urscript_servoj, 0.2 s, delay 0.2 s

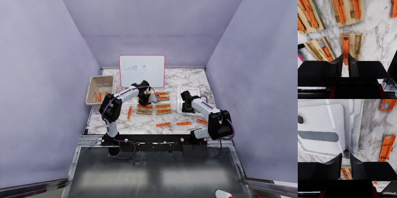R joints 15 80 43 -46 20 113, 249 -268 41, 19 -31 -93, -96 14 -24, 28. L joints -34 107 78 -50 22 61, 287 69 62, -7 -40 -91, -99 14 1, 18. Camera -169 40 957, 49 0 -87, -1 -100 0
servoj([0.2545, 1.3897, 0.7539, -0.8043, 0.3578, 1.9766]) # right
rq_move(172) # right
servoj([-0.5985, 1.8606, 1.3578, -0.8696, 0.3867, 1.0655]) # left
rq_move(202) # left

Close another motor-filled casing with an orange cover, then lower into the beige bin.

rq_move(255) # right
servoj([-0.6047, 1.8590, 1.3382, -0.8448, 0.3690, 1.0509]) # left
rq_move(255) # left
